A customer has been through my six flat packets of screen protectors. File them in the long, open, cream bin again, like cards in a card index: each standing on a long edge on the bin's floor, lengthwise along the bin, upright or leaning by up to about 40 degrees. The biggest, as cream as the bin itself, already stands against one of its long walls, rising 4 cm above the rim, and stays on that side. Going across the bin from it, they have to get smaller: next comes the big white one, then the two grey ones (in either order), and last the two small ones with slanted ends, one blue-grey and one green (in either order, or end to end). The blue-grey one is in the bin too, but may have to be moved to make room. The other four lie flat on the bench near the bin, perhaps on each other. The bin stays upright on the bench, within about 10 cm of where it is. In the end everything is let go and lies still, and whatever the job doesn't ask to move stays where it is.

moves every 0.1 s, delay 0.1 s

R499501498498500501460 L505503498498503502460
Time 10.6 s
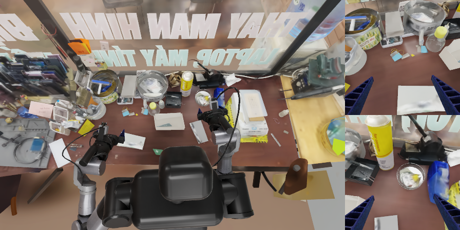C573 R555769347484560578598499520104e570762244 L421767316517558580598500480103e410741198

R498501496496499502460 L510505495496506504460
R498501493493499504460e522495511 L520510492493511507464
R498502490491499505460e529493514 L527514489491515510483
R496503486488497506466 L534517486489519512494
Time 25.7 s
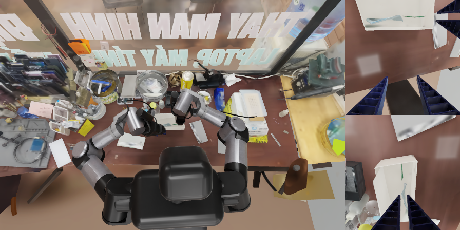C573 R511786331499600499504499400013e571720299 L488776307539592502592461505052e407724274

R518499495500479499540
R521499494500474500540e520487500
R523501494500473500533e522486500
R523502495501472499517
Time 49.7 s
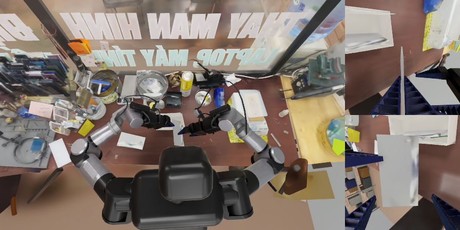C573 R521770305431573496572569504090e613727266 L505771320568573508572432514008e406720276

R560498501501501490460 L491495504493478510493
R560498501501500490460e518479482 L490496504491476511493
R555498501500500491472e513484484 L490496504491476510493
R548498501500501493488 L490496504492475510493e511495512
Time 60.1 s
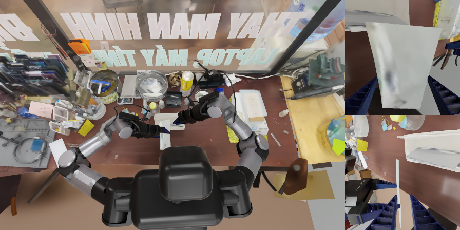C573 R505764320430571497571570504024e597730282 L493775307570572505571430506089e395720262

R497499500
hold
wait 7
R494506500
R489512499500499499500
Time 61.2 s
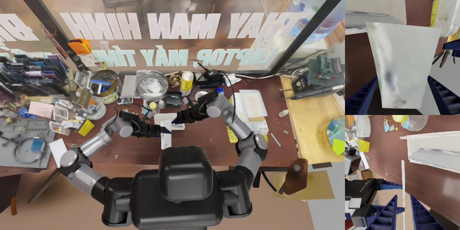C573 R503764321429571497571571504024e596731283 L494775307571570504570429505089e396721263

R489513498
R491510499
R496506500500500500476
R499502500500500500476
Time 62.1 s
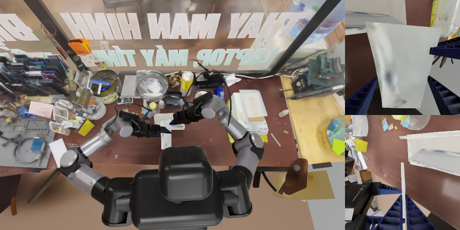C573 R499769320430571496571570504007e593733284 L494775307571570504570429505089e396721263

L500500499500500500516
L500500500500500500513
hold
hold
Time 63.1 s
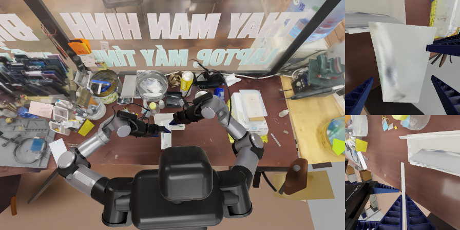C573 R499769320430572497572570503008e593733284 L490772307571571504570429505103e394718261

R503496505496511494493 L456490495500500506460
R504496508495516490493 L446495493500500509460
R504494509494519489493 L442497493500500509462
R505494510493522488493 L442497492499499509480e488476476
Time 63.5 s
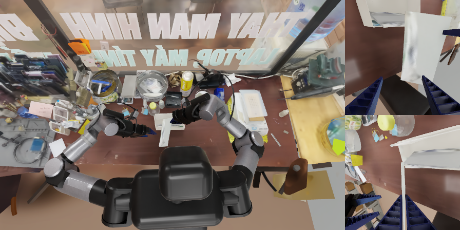C573 R500768323439579504577561482008e592730286 L471769305564577504577436504064e387707254

R505494510492523488493 L447498494499499508492e491479480
R504494510492523489493 L454498495499499507500
R504495510492523489493e481490514 L467499496499499506500
R504496510492523489493 L478499497499500504500
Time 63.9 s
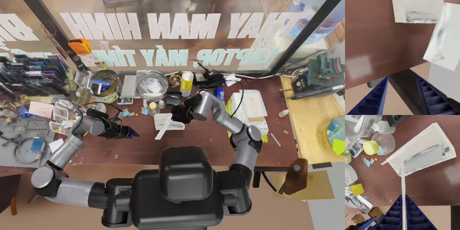C573 R502766327456589512573543447008e587725292 L450768303554584503584446505051e384698246

R503495510492523490493 L490499498
R504496511493524490493 L497500500
R505497511493525490493e482476515
R505497510492524490493e482472515
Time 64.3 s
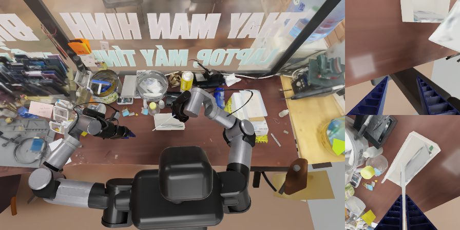C573 R504765331473595513556527422008e579721297 L446768302552585503585448505051e383696245

R507497513492525489493
R505498511492525490493
R504498510493522492493
R504498509494520493493e484478507
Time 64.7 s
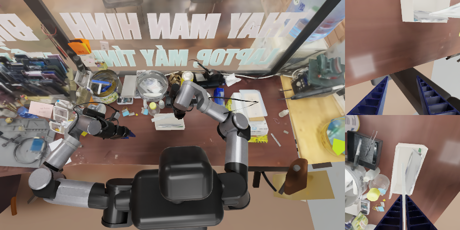C573 R506765336493600506522508403008e570711302 L446768302552585503585448505051e383696245

R503499506496515495493e491478505
R505499507499510496493
R503499504499505498493
hold
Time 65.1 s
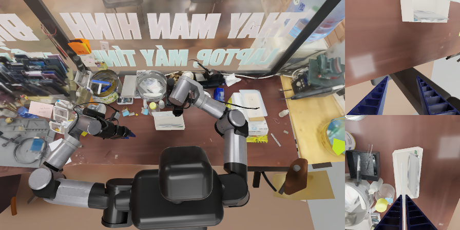C573 R507765338500600502504502400008e565705304 L446768302552585503585448505051e383696245

hold
hold
hold
R501508499500499500493
R502516499501498500493
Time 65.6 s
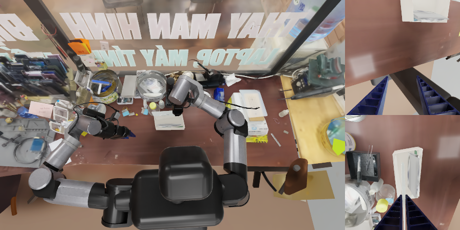C573 R507764338500600501503501400008e565705304 L446768302552585503585448505051e383696245

R503525499
R502528500e506504499
R501530499e505503499
R504528501501500499493
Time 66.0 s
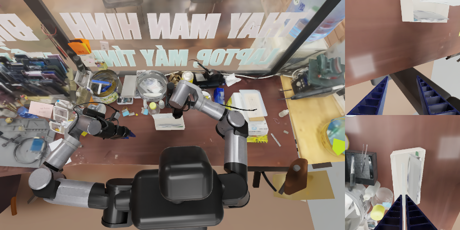C573 R507773337499600502505502400008e566708303 L446768302552585503585448505051e383696245

R503527500
R501525498501500500493
R501523498
R502523498
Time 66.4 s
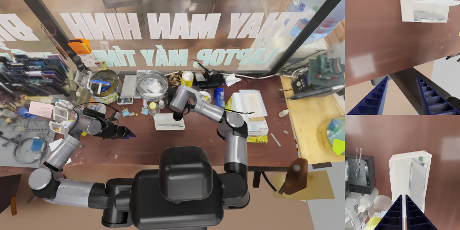C573 R508784338500600504505504400008e567712302 L446768302552585503585448505051e383696245

R501521498
R502518498
R502513498499501500493
R502510498498501500493
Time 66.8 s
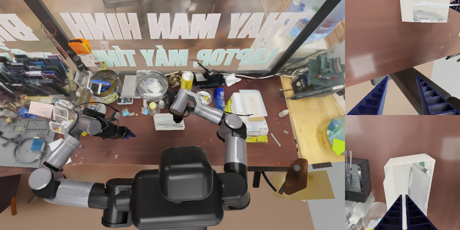C573 R509793337500600504505504400008e568716301 L446768302552585503585448505051e383696245

R500505499498501500514
R500502499499501500506
hold
hold
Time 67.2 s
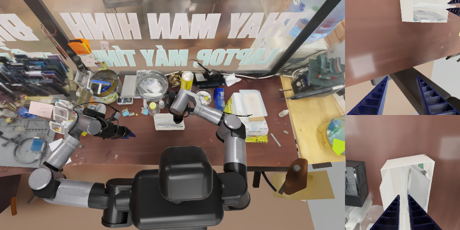C573 R509795336500600502504502400015e567717301 L446768302552585503585448505051e383696245

hold
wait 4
R501493500
R500486500
R500476500
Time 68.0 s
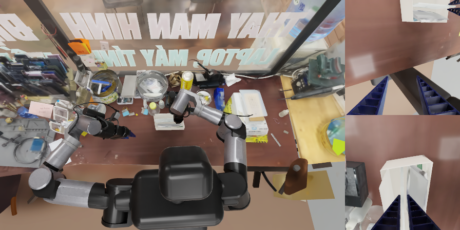C573 R509793336501600502504502400013e568716301 L446768302552585503585448505051e383696245

R501470499
R510462495500499500537
R518456489499499500537
R516465492499500500523
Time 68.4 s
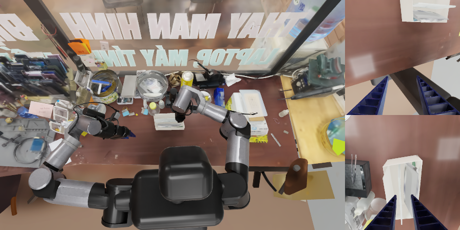C573 R513780334501600500504500400036e572711302 L446768302552585503585448505051e383696245

R510476494500500501505
R504489497
R501496500e503492501
Re500493501
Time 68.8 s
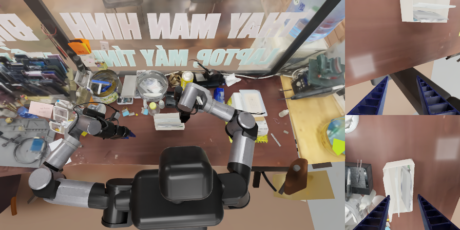C573 R517772332501600500503500400049e577707302 L446768302552585503585448505051e383696245

hold
hold
hold
hold
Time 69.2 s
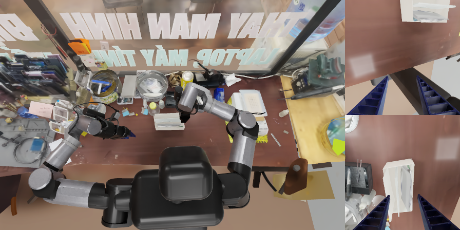C573 R517772332500600500504500400049e577706302 L446768302552585503585448505051e383696245

hold
hold
hold
hold
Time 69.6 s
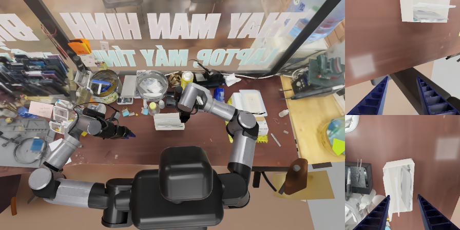C573 R517772332500600500504500400049e577706302 L446768302552585503585448505051e383696245

hold
hold
hold
hold
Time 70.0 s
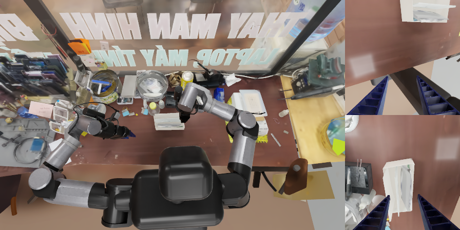C573 R517772332500600500504500400049e577706302 L446768302552585503585448505051e383696245

hold
hold
hold
hold
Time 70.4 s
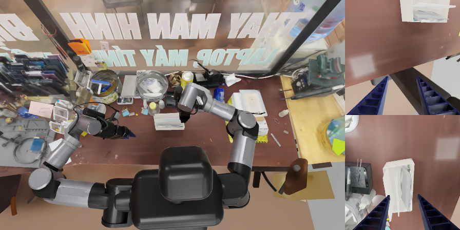C573 R517772332500600500504500400049e577706302 L446768302552585503585448505051e383696245

done
